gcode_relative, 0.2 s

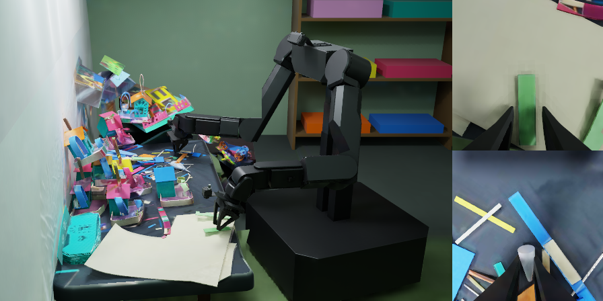R 459 -423 23, 11 -36 -93, -97 -25 -2, 15. L 521 324 35, 47 -6 -88, -1 -100 6, 32. Camera 990 1686 810, -32 -88 -34, -94 34 0

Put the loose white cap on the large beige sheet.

T1 G91 G1 X-0.8 Y10.0 Z19.1 A1.1 B-7.2 C8.2 S0.0
T2 G91 G1 X-6.5 Y-16.7 Z21.4 A-1.6 B-1.8 C-3.3 S65.8
